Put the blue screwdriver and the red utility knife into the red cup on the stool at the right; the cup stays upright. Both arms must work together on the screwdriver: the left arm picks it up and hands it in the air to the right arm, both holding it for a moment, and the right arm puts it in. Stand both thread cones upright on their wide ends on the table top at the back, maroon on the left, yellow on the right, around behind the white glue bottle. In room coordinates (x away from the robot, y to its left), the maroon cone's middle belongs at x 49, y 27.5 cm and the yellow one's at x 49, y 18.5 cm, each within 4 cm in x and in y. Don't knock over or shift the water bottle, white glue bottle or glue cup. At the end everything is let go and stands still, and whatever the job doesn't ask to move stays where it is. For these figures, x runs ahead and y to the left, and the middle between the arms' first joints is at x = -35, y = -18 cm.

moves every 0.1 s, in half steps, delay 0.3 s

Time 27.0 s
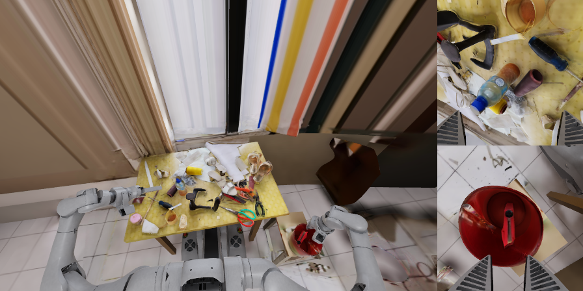C546 R636772331511598515419500559042e612695246 L399720371535577553411546492119e357680256

hold
hold
hold
hold
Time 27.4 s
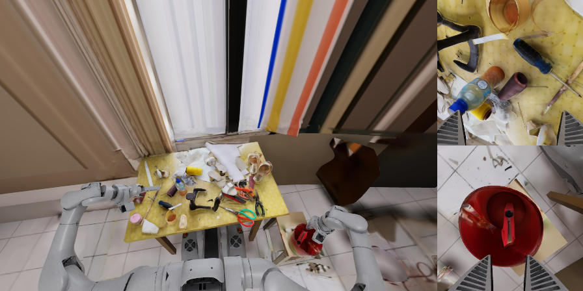C546 R636772331511598515419500559042e612695246 L395724372531582549410542487119e358675261

hold
Le500500500
L500502500e500502502
L502504502498498498500e500502504
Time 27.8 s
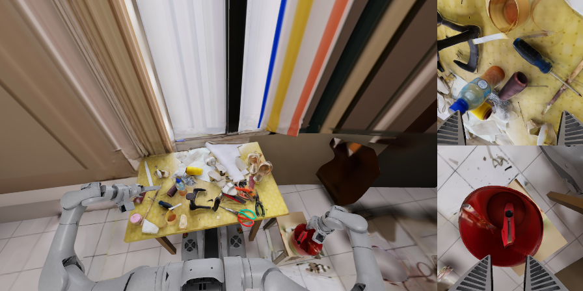C546 R636772331511598515419500559042e612695246 L394724372531582549410541488119e358675261

L502504504e500502506
L503504508e499504508
L503506510498498496500e499504510
L503502514498496494500e499504512
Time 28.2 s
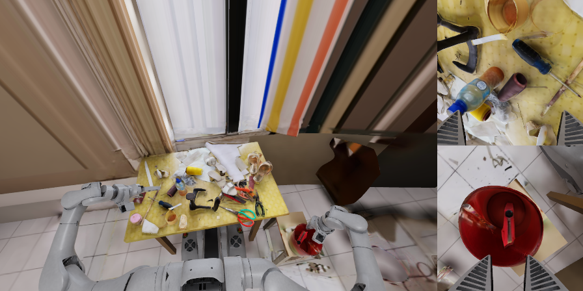C546 R636772331511598515419500559042e612695246 L394725372531582548410541488119e358675261

L505500516498496494500e499504514
L507500519498496494500e499504516
L504496522498494494500e499502516
L504496522498494494500e499502516
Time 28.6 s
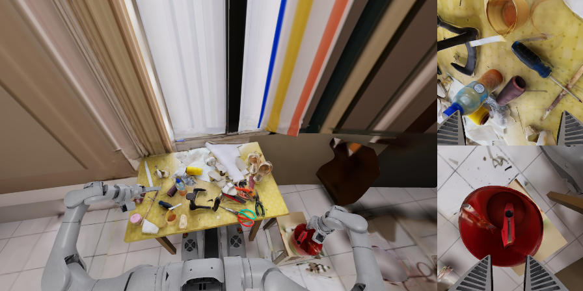C546 R636772331511598515419500559042e612695246 L395728373532583546410542486119e358676263

L504496522498494494500e499502518
L504498524499494492500e499502520
L504498526499494492500e498500522
L506496526497494492500e500498524
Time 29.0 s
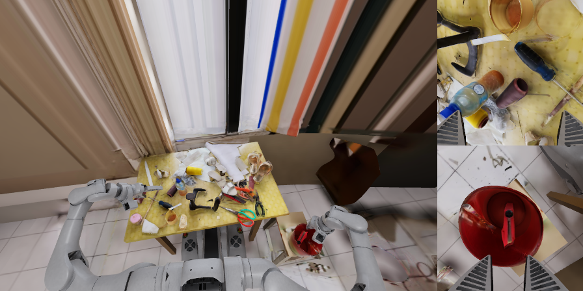C546 R636772331511598515419500559042e612695246 L396731375534583544412544484119e358677267

L506492528496494494500e500496524
L502486530498494494500e500494524
L502484530500494494500e500494522
L504488528498494494500e500492522
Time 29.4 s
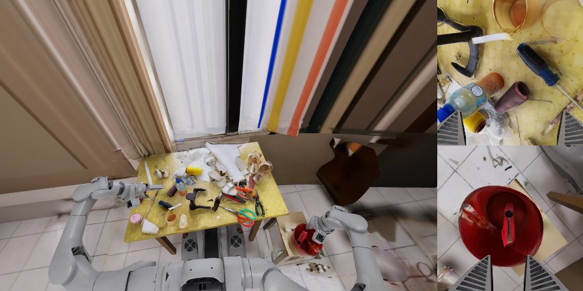C546 R636772331511598515419500559042e612695246 L398735378537584540414547479119e357677271

L506490528496494494500e500490524
L504480530498492494500e500486522
L500478530498492494500e501484520
L500484526496492494500e501484520
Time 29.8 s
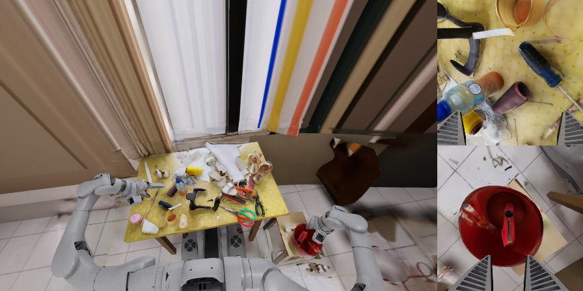C546 R636772331511598515419500559042e612695246 L398738381538585537416548475119e357676276

L500476528498492496500e501482518
L498478526498492496500e501480516
L496478524498492496500e501478514
L496476522498492496500e501478512
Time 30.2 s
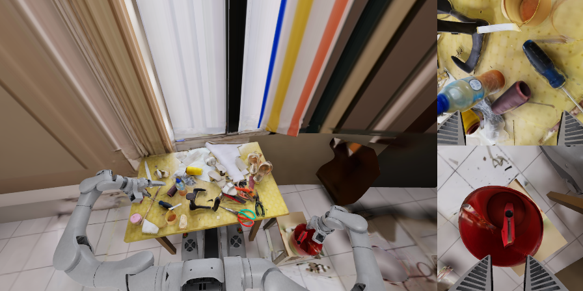C546 R636772331511598515419500559042e612695246 L398739384539586534418549470119e358673281

L494474522498490498500e501476510
L493476520498490498500e501476510
L491476515498490498500e501476508
L487476513498490498500e502476506
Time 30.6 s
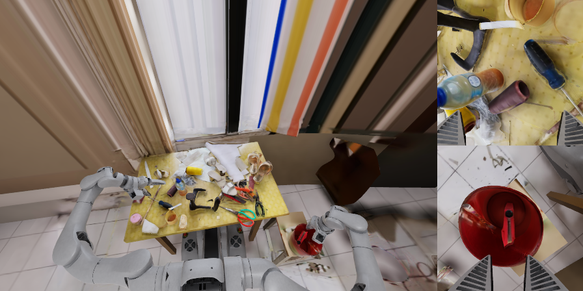C546 R636772331511598515419500559042e612695246 L397739385539587531420549464119e358670284

L487476513498490498500e502476504
L485476513498490498500e502476504
L485476511498490498500e502476502
L485476509498490498500e502476498
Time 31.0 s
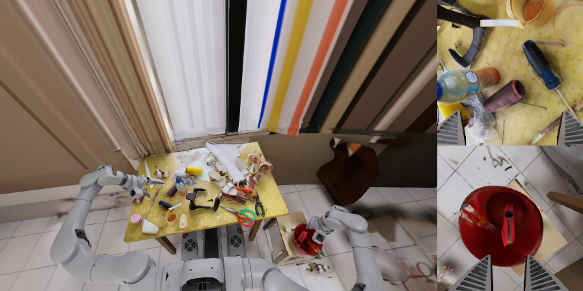C546 R636772331511598515419500559042e612695246 L395739385538588528422547458119e358665285

L485478507498490498500e502478496
L483478507500490498500e502480494
L484480505500490500500e500482494
L485480507500490500500e500484494
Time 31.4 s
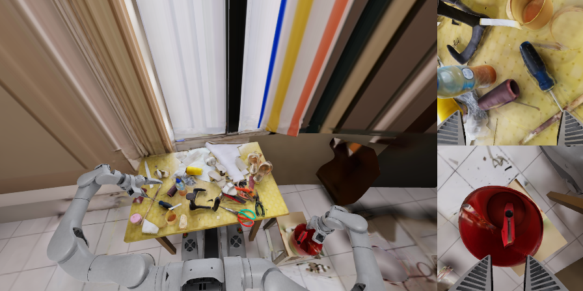C546 R636772331511598515419500559042e612695246 L392739384538589526425546452119e359661286

L486484503498490498500e502486494
L486488501498492498500e502486494
L486488503500492500500e500488494
L488488503500492500500e501490492
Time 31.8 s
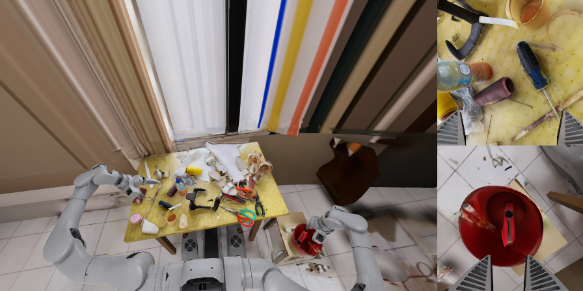C546 R636772331511598515419500559042e612695246 L389738383536590526428544447119e359658284

L490488503500492498500e500492494
L490492503500494498500e500492496
L494490506500494498500e500494498
L498492504e500496498
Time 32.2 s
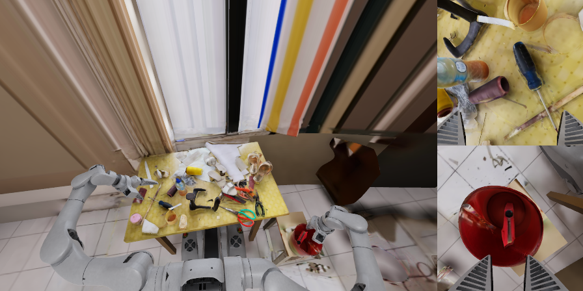C546 R636772331511598515419500559042e612695246 L386738381535590525430543444119e359656283

L498496502e500498498
L498496506e500498500
L500498504
hold
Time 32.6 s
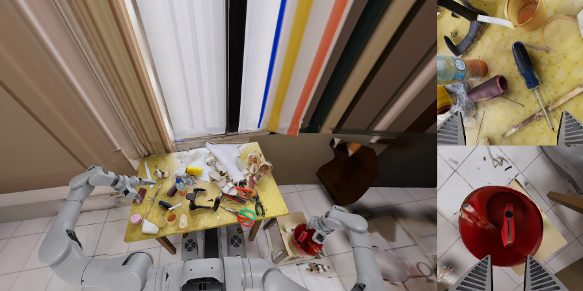C546 R636772331511598515419500559042e612695246 L385738380536590525431543442119e359656283

hold
hold
hold
hold
